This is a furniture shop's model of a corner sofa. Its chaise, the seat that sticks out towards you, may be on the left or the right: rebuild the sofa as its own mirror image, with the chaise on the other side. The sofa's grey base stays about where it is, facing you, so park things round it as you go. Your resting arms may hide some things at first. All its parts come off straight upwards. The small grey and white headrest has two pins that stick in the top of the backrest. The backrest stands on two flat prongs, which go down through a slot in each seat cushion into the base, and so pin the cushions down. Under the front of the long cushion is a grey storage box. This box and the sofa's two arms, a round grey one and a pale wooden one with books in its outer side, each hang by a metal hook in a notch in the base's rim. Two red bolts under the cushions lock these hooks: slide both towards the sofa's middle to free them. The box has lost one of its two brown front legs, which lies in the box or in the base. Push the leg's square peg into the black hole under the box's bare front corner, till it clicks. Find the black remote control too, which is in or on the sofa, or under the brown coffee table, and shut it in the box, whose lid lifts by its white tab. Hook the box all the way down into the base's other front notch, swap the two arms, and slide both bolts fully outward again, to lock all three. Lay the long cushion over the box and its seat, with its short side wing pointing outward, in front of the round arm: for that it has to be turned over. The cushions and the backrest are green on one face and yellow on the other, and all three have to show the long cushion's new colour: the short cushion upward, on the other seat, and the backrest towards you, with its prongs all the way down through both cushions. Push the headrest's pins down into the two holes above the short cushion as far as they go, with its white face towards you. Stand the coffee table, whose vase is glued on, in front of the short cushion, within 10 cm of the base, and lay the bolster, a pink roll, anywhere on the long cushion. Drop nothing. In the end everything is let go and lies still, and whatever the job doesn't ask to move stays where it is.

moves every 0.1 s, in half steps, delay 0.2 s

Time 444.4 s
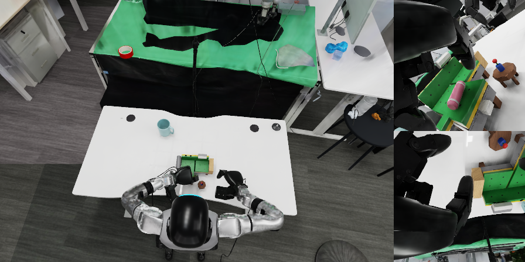C559 R537785340451587502467480592047e579732289 L492791351504586551400500507090e435746312

L453476487496518496500
L455484491496516496500
L456490493498514496500
L460494496498510498500
L468496498500508500500
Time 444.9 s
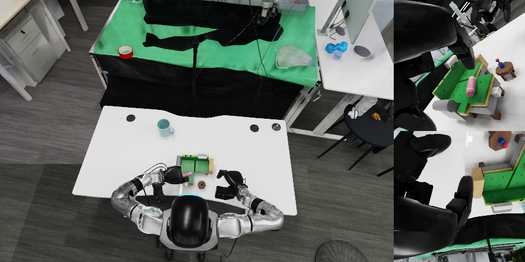C559 R537785340451587502467480592047e579732289 L480785348510587548402500519090e427738310

L470496500
L474498497500504500500
L476498499
L478498499498504500500
L478498499
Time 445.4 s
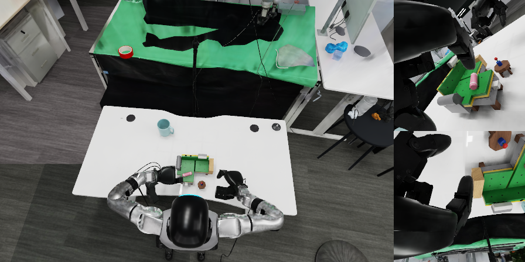C559 R537785340451587502467480592047e579732289 L474784348513587548403502524090e425734308

L478498499498504502500
L482500499
L488500501
L492502500
L492502502
